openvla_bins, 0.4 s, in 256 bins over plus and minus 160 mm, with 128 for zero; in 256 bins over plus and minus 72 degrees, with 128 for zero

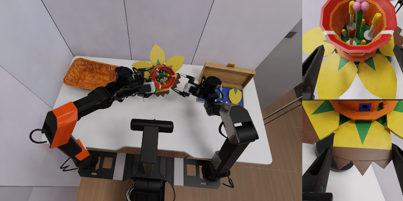R 124 -98 858, -84 -42 35, 37 -91 -21, 74. L 8 -92 753, 72 -33 62, 16 94 31, 96. Camera 889, 1 -46 -89

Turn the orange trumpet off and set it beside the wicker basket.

128 128 128 128 128 128 159 137 124 135 128 128 129 255
